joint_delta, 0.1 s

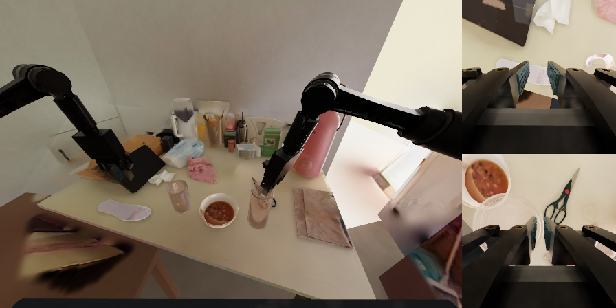R joints 24 64 -83 102 90 16, 485 -127 149, 24 12 -96, 66 -74 7, 11. L joints -25 36 -77 85 -104 156, 546 420 168, 18 0 -98, 3 -100 0, 30. Torso joints 54. Base. Camera 103 0 547, 85 1 -53, 0 -100 -1

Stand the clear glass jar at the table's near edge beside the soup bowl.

R500500500500500500522 L500500500500500500501 B500500500
